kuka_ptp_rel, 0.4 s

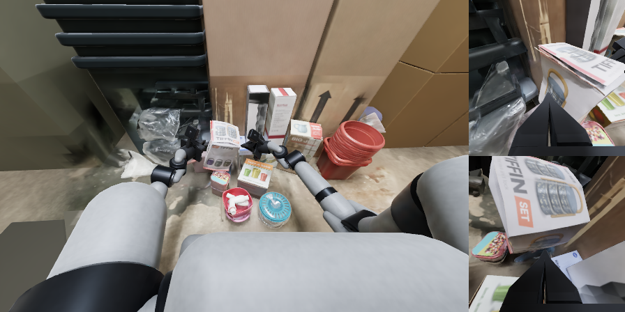R joints -8 18 -20 -93 -11 -3 -46, 601 17 252, 44 83 -35, 88 -31 36, 0. L joints 16 32 6 -125 14 18 -24, 578 196 295, 87 -44 -23, -48 -86 -15, 0. Torso joints 17. Base. Camera 66 59 736, 70 0 -72, 0 -100 1

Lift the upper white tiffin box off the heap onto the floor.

R: PTP_REL {A1 -2.03, A2 -6.28, A3 -0.66, A4 7.70, A5 -3.01, A6 -3.40, A7 1.53}
L: PTP_REL {A1 -3.22, A2 -2.80, A3 -5.33, A4 4.87, A5 -4.33, A6 -2.19, A7 2.62}
